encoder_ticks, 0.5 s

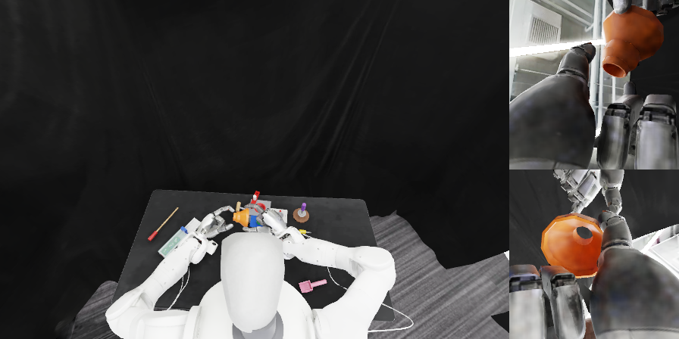R joints 79 -44 -16 99 -63 -50 18, 448 29 236, 15 97 -18, -92 7 -39, 74, tips -44 -53 204, -45 -142 203, -19 -75 100, -1 -79 94, 18 -86 82. L joints 30 -45 43 89 -50 1 40, 441 93 244, -2 -95 30, 100 -3 -2, 58, tips -50 62 200, -50 130 200, -27 76 99, -7 78 93, 13 87 85. Camera -89 -5 1209, 64 0 -77, 1 -100 0
2946,1551,1868,3174,1330,1478,2252,74,-44,-53,204,-45,-142,203,-19,-75,100,-1,-79,94,18,-86,82,2392,1540,2540,3059,1480,2055,2498,58,-50,62,200,-50,130,200,-27,76,99,-7,78,93,13,87,85

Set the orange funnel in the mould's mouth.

3143,1590,1808,3022,1088,1788,2231,61,-44,-52,204,-45,-142,203,-19,-75,100,-1,-79,94,18,-86,82,2326,1580,2651,3045,1419,2122,2477,60,-50,63,200,-49,129,200,-27,76,99,-7,78,93,13,87,85
